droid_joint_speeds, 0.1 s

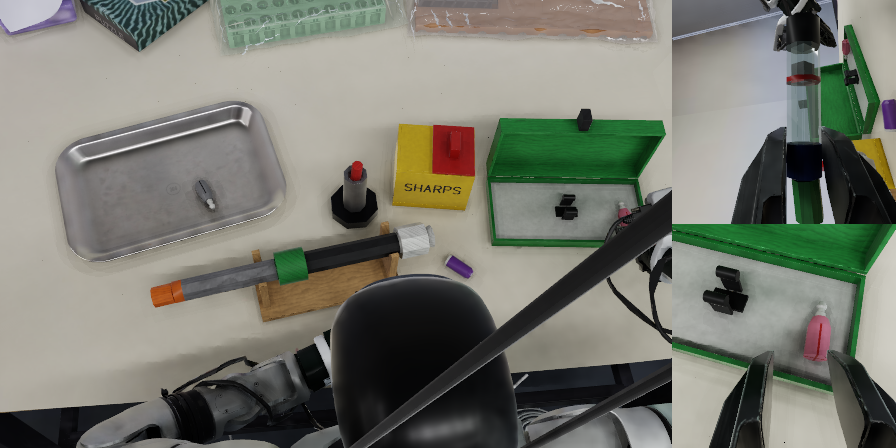R joints -14 -75 21 24 67 14 23, 320 -367 49, 79 9 -61, 14 -99 4, 30. L joints -32 54 -70 -19 64 -1 28, 197 -39 100, 29 -95 10, 22 -3 -97, 18. Camera -104 74 908, 48 -5 -87, -11 -99 0

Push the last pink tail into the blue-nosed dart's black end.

[-0.08, 0.11, 0.05, 0.11, -0.11, -0.10, -0.07, 0.62, 0.00, 0.00, 0.00, 0.00, 0.00, 0.00, 0.00, 1.00]
